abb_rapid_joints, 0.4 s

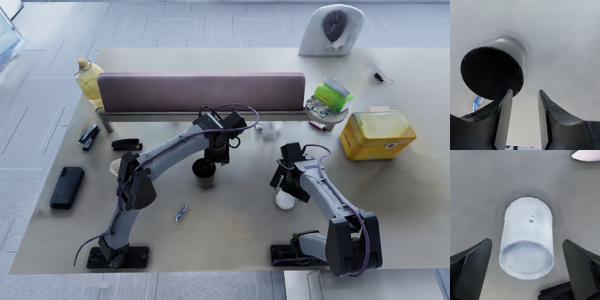R joints 10 70 42 -47 13 38, 212 -289 69, 29 -17 -94, -51 -86 0, 87. L joints -51 125 122 -76 -17 -49, 297 -25 146, 35 3 -94, -1 -100 -3, 31. Camera -177 -48 954, 55 -1 -84, -1 -100 0
T_ROB_R: MoveAbsJ [9.7,69.6,42.2,-46.9,12.5,38.4], vmax, fine, tool0;
T_ROB_R: g_MoveTo 86.6;
T_ROB_L: MoveAbsJ [-51.3,124.9,122.5,-75.6,-16.8,-48.7], vmax, fine, tool0;
T_ROB_L: g_MoveTo 31.4;

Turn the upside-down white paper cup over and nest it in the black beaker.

T_ROB_R: g_MoveTo 30.0;
T_ROB_L: g_MoveTo 32.0;
